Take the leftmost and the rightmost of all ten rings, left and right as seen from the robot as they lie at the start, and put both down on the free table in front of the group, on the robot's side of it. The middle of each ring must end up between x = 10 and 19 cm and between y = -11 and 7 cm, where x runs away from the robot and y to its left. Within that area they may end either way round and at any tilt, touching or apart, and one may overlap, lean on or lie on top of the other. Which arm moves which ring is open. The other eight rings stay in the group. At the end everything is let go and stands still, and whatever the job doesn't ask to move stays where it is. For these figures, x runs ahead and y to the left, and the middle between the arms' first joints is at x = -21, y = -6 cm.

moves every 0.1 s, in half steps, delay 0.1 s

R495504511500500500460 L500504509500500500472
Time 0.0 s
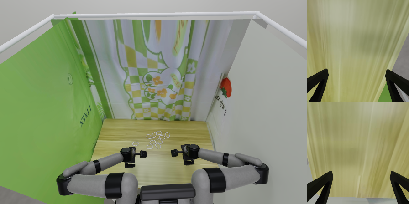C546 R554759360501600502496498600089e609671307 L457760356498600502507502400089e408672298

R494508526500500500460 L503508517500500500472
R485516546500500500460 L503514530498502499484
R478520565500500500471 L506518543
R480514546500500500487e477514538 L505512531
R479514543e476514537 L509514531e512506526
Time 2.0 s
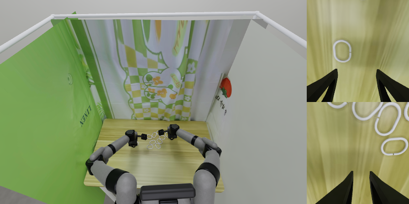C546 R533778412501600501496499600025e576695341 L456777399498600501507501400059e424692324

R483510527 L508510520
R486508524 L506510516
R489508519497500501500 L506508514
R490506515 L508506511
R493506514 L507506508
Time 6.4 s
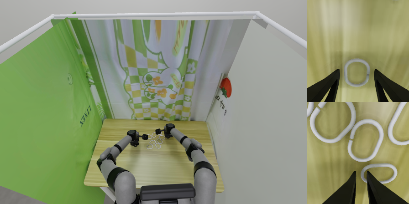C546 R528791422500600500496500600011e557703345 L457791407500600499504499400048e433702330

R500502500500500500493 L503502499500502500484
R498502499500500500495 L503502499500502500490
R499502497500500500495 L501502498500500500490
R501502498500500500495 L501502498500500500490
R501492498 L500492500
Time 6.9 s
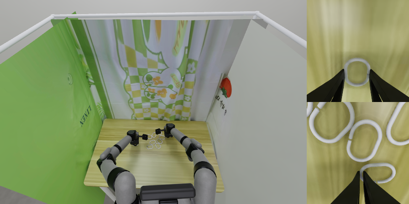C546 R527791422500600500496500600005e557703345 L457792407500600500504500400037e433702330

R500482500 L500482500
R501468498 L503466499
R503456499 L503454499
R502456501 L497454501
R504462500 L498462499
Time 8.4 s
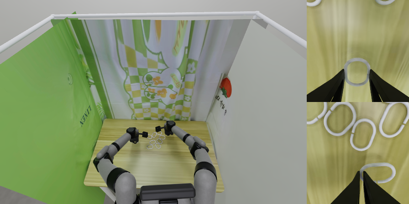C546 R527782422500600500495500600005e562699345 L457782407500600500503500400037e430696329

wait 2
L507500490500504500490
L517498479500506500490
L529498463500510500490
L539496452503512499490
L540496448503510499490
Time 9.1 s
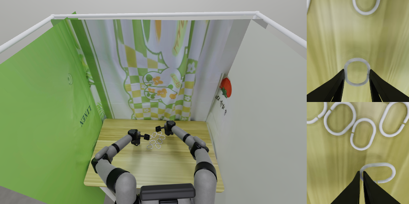C546 R528782422500600500496500600005e562699345 L461782402500600499498499400037e429696327

L538496449502510501490
L534494457502508501490
L537496456503508499490
L539498452503508499490
L536500453502508501490
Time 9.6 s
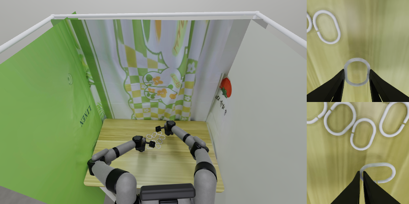C546 R528782422500600500496500600005e562699345 L472781388500600499489499401037e425694324

L539506456502508501490
L540508457504510500490
L539510456503510499490
L533520469503508499490
L524534483504506500490
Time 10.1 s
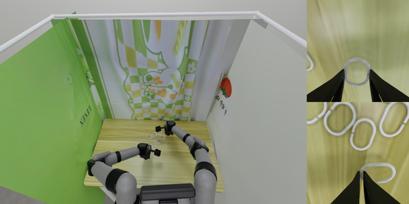C546 R528782422500600500496500600005e562699345 L482784373500600498481498402037e425694323

L517536488504506500490
L508532497
L498520508
L500514509
L503510508503500499518
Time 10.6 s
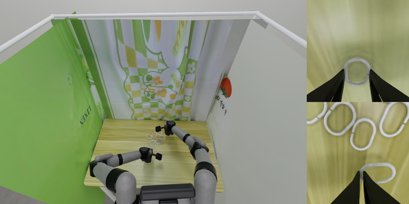C546 R528782422500600500496500600005e562699345 L485790370500600498479498402037e426698322

L500506509503500499518
L500502509504502500513
L500498509
R495500487500498500495 L499484511
R491500473500494500495 L499472511
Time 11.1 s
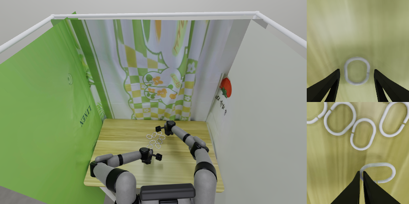C546 R527782421500600500495500600005e563699345 L485791370500600498480498402052e426698322

R486498455500492500495 L488452503502500501537
R486496442500490500495 L472438498500500500537
R491498463503494499495 L471456500500498500524
R495498464503496499495 L457470497500498500506
R488496450503494499495 L445472489
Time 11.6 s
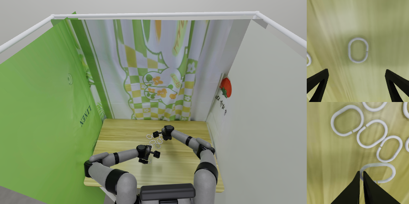C546 R523781410500600499488501599005e570699342 L480780371500600501479501402088e421690319

R481500438500492500495 L435468489
R481498442502492501495 L427474494
R484498441502492501495 L431478491
R486500442502492501495 L430482489
R483500443502494501495 L428484492
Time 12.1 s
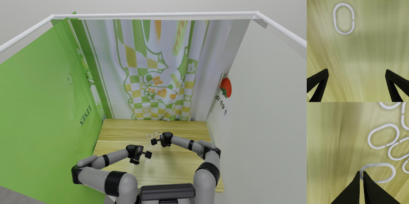C546 R518781393500600499481501598005e577697339 L464775367500600499479499402088e414681310

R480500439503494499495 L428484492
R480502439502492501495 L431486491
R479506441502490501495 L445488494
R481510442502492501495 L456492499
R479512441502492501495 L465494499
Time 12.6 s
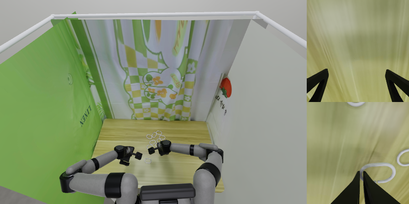C546 R513781379500600499475501597005e580697337 L449772364500600499479499402088e409674301

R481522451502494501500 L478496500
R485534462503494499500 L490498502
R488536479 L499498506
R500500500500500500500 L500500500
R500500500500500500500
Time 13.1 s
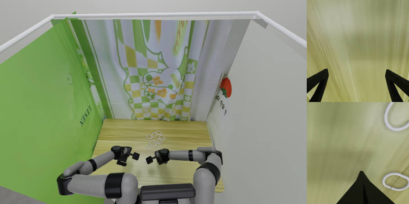C546 R510788365500600497470503595000e580701336 L445772363500600499479499402088e409672298

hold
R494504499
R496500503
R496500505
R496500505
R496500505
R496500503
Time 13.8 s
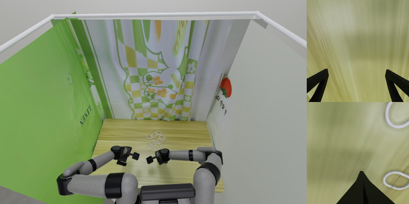C546 R510788365501600497470503595000e580701336 L445772364500600500479500402088e409672298

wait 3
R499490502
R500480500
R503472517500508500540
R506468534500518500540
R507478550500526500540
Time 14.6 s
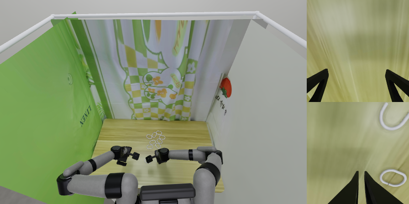C546 R509784367500600498472502596019e579700336 L445772364500600500479500402088e409672298

R508492548500524500540
R505498540500520500534
R501500521497514501520
R502500519497518501506
R502500519498520499500
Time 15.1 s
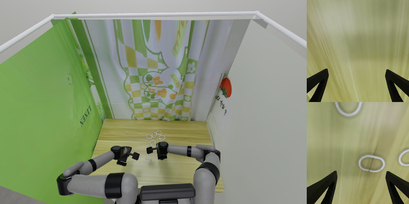C546 R511781378500600501490499599076e577701338 L445772364500600500479500402088e409672298

R501502516498518499500
R497502510499514502500
R499502511499512502500
R502502505497506501500
R502500505497508501500
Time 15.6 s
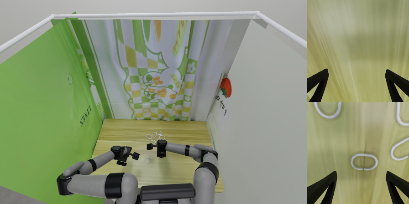C546 R511782381500600501502499600076e575704338 L445772364500600500479500402088e409672298

R500500509499512502500
R501502512500514500500
R501504507500510500500
hold
hold
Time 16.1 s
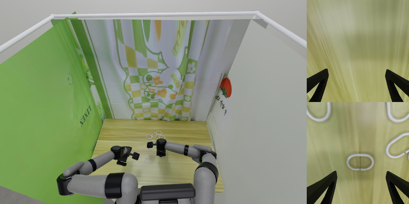C546 R511782383500600501510499599076e573706338 L445772364500600500479500402088e409672298

hold
hold
R503510499
R503522499
R502530496
R500526500497500501500
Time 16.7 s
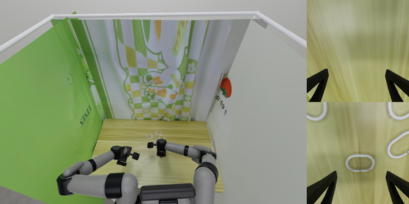C546 R512785383500600501512500599076e573707338 L445772364500600500479500402088e409672298

R499520502
R498510504
R499508502
R498508504
R500512504
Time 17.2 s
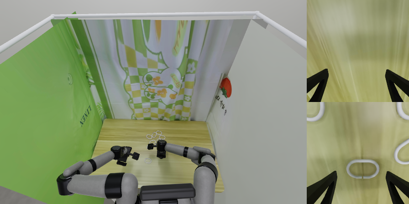C546 R512789383499600499512501599076e572709337 L445772364500600500479500402088e409672298

R500510504
R499508506
R497508505
R498508504
R498504504
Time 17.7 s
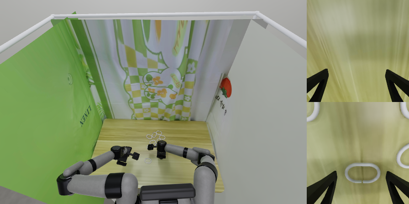C546 R512791383499600499512501599076e572711337 L445772364500600500479500402088e409672298

R500500504
R500498504
R500498504
R500500504
hold
hold
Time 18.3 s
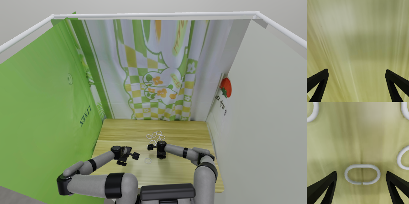C546 R512792383499600499512501599076e572711337 L445772364500600500479500402088e409672298

hold
R501500503501500498483
R501502503501502498483
R500500500500500500474
R498500499500500500484
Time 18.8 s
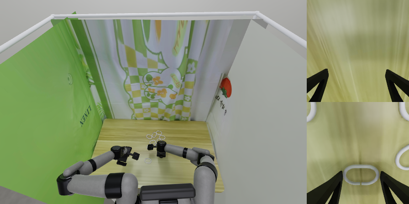C546 R512792383500600500512500599055e571711337 L445772364500600500479500402088e409672298

R501500498500500500490
R501500498500500500490
R501500498500500500490
R501492498
R500484500
R501468498
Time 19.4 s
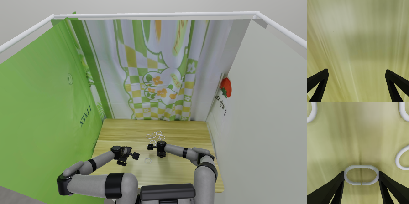C546 R512791383500600500512500599053e572711337 L445772364500600500479500402088e409672298

R503456499
R502458496
R503466495
R502482492
R502494492
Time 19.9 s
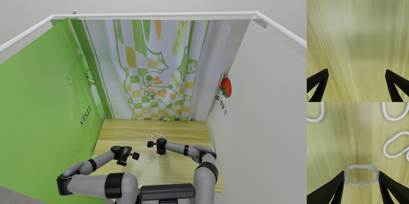C546 R512782385499600502512498599053e573706338 L445772364500600500479500402088e409672298

R502502492
R501502489
R501504489
R501502494
hold
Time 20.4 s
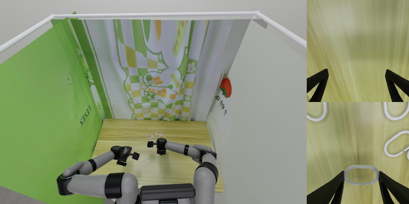C546 R512782384499600501512499599053e573706338 L445772364500600500479500402088e409672298

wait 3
R496500489
R490500480
R481506460
R477512447
R477530451
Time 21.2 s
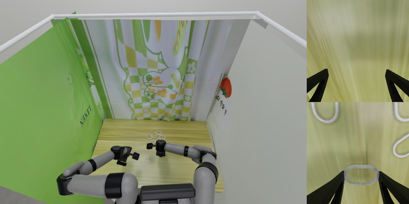C546 R510782378500600500512500599053e573707338 L445772364500600500479500402088e409672298

R482540469
R488534488
R496528498
R500518509
R497512507
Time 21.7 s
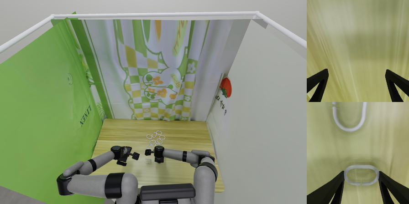C546 R508789371500600498512502599053e572713335 L445772364500600500479500402088e409672298

R496508509504500500518
R496506509504500500518
R496500509504500502513e496492505
R497498510e497490505
R498488508
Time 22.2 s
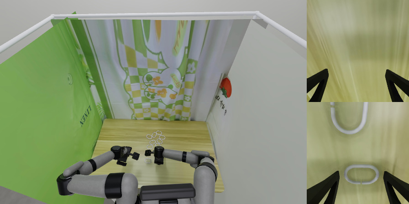C546 R507791371499600499513501599069e572714335 L445772364500600500479500402088e409672298

R500482509
R500460504503500499521
R499440502501500498521
R498432504500500500511
R500434504
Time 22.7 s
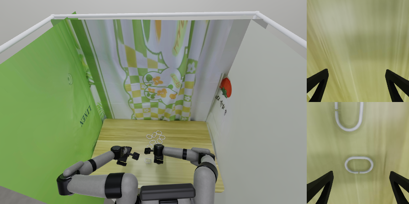C546 R507782372500600500512500599088e572709337 L445772364500600500479500402088e409672298

R504448502
R503460504
R502480501
R500492500
hold
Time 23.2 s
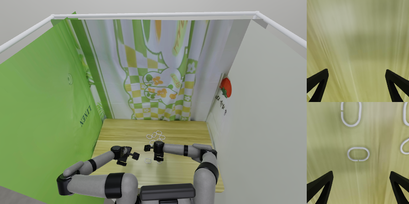C546 R507773372500600500512500599088e573702339 L445772364500600500479500402088e409672298

hold
hold
hold
hold
R500498504
R500498504
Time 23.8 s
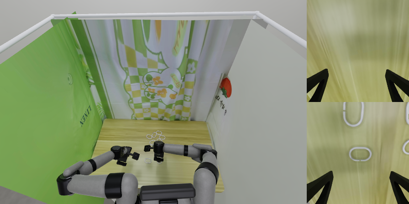C546 R507773371500600499512501599088e573702339 L445772364500600500479500402088e409672298

hold
hold
hold
hold
hold
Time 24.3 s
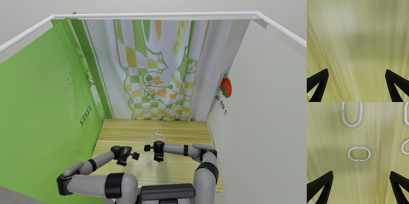C546 R507773372500600500512500599088e574702339 L445772364500600500479500402088e409672298

done
